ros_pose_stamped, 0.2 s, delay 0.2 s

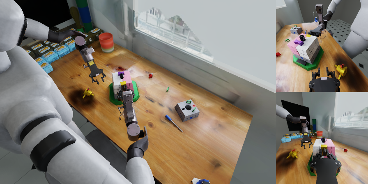R 371 -37 115, 55 83 6, 83 -55 0, 20. L 341 156 60, -14 -76 -64, -98 18 1, 29. Camera 49 -447 735, 45 43 -78, 69 -73 0
right_pose: {position: {x: 0.3714, y: -0.0370, z: 0.1155}, orientation: {x: -0.603, y: -0.324, z: -0.643, w: 0.344}}
right_gripper: {position: 0.0198}
left_pose: {position: {x: 0.3414, y: 0.1561, z: 0.0598}, orientation: {x: 0.581, y: -0.694, z: 0.269, w: 0.329}}
left_gripper: {position: 0.0288}

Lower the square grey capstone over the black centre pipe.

right_pose: {position: {x: 0.3634, y: -0.0472, z: 0.1285}, orientation: {x: -0.603, y: -0.324, z: -0.643, w: 0.344}}
right_gripper: {position: 0.0197}
left_gripper: {position: 0.0290}
